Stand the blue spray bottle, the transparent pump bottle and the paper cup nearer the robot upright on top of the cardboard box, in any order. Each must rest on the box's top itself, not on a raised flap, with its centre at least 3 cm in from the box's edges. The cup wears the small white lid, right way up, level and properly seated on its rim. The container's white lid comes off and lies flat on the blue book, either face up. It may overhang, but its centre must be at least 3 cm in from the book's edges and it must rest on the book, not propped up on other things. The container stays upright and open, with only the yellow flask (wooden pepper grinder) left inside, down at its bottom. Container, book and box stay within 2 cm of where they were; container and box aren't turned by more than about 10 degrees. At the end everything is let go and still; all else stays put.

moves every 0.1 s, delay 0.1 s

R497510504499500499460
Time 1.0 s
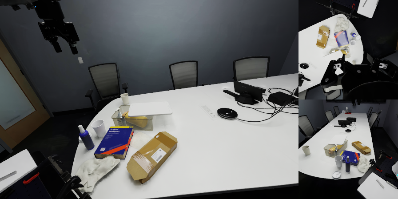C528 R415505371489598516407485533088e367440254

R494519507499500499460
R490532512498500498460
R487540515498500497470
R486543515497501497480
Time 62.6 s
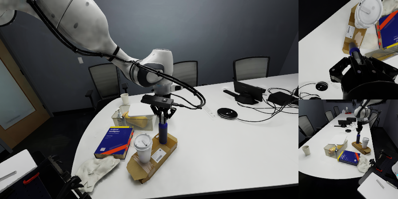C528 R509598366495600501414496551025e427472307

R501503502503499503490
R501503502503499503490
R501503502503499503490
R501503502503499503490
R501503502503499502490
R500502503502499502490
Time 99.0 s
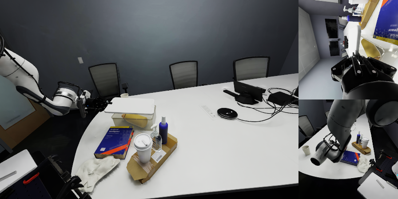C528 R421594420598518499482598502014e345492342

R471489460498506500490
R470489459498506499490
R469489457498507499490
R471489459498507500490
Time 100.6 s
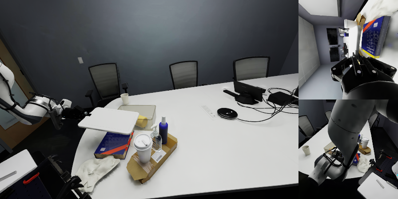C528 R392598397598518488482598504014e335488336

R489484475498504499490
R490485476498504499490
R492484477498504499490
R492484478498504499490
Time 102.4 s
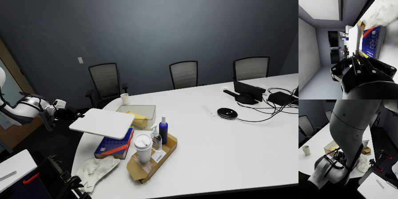C528 R387594389597517484483598504014e333484333

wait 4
R503510501499497500490
R505519502499494500490
R505533504499494500490
R504544507500494500490
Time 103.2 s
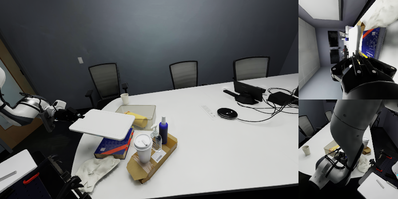C528 R388597388597518484482598502014e333486333

R503552509501495499490
R502557512502495498490
R501558515502496499490
R501559517503497500490
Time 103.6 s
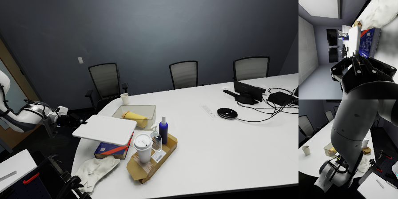C528 R389609387597518487482598500014e331493335

R501554516503498503490
R502549515503499505490
R502543513503500507490
R501539512504500509490
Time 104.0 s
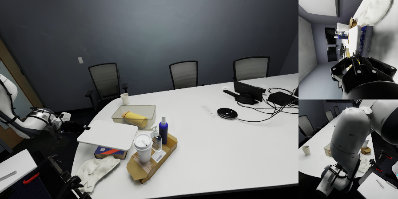C528 R389621388597521488479598500014e331501338

R501536510504500509515
R501533508504500509515
R499532508503499508515
R500529506503500507507
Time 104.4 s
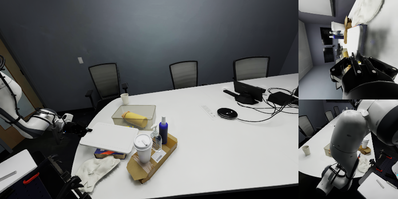C528 R389627390595528488472596501029e333502340

R500526505503500506500
R500523505503499505500
R501523505502499504500
R501523504502499504500
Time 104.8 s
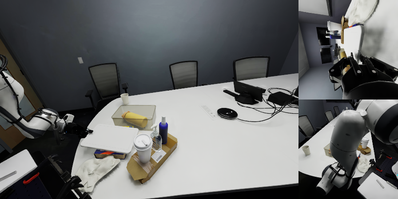C528 R388629390594532488468595502029e334502340

R501524504502499505500
R501525504503499505500
R502522504503500504500
R502519504503500503500
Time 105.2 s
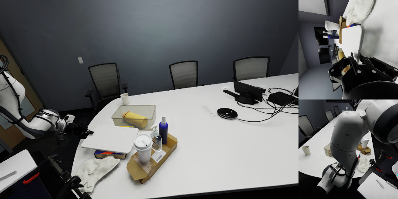C528 R388632390593535488465594502029e335503341

R502516504502499502500
R501515504502499502500
R501515504
R501515504
R501515504
R501515504
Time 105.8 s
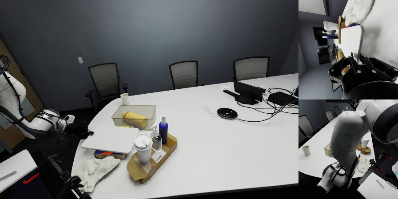C528 R388633390592536488464593503029e335503341

R502513504
R502509505
R501505505
R500502504
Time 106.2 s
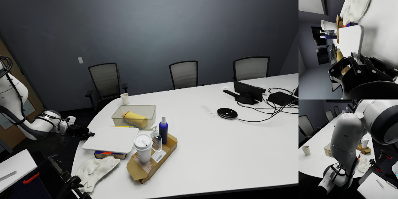C528 R389636390592537489463593504029e336505342

R498500503
R498500502
hold
hold
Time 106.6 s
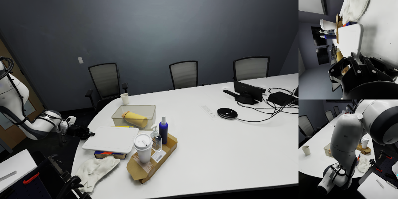C528 R389637391592538490463593504029e336505342

hold
hold
R500499500500500500517
R500499500500500500517
R500499500500500500514
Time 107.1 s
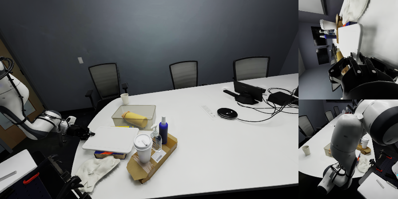C528 R389637391592538490463593504041e336505342

R500499500500500500505
hold
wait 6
R492498505
R484497510
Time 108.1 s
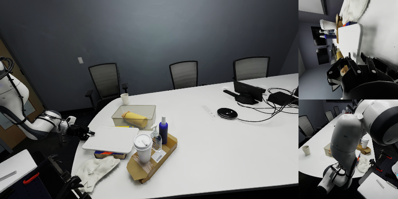C528 R389637391592538490462593504046e336505342

R474496515
R467494517
R470486514
R474480510497501498500
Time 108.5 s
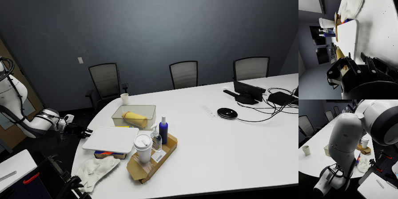C528 R381635397592539492461592506046e335505342

R483474504496501498500
R488470500496502499500
R492469496496502499500
R494470494496502500500
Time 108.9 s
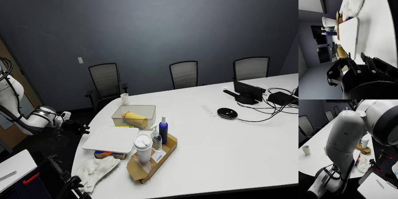C528 R377629400592538492463593507046e334504341

R494471492496502500500
R495473489496502500500
R495474487496501500500
R495474487495501500500
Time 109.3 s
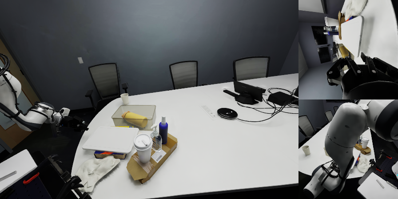C528 R376623402592538492463592507046e335500340

R496479486495501500500
R497483486495501500500
R498488486496501500500
R498490486496501500500
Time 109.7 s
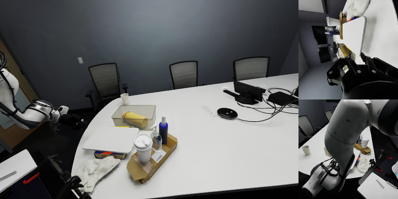C528 R376620402592538492462592507046e335498339

R498491486496501500500
R498491487496501500500
R498491487496501500500
R497491488496501500500
R497491488496501500500
R497491488496501500500
R497491488496501500500
R497491488496501500500
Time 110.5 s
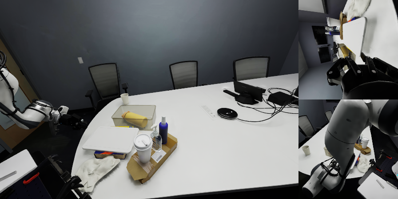C528 R376620401592538492462592506046e335497339

R498492489497501500500
R499493493
R501496496
R502498498
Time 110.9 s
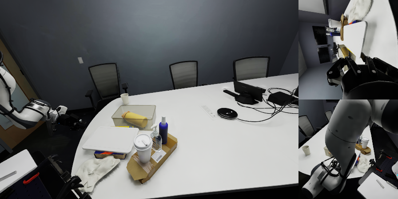C528 R375618399592538490462593504046e334495338

R503499499
R503500500
R502500500
hold
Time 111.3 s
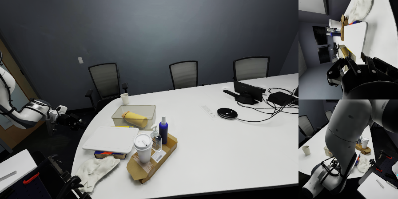C528 R375618399592538490463593504046e334495338

hold
hold
hold
hold
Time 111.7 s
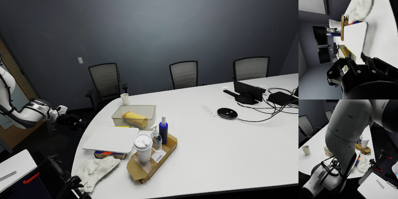C528 R375618399592538490463593504046e334495338

hold
hold
hold
hold
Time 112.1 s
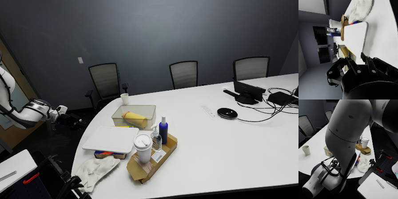C528 R375618399592538490463593504046e334495338

hold
hold
hold
hold
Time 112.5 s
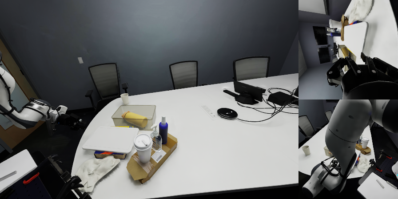C528 R375618399592538490463593504046e334495338

done
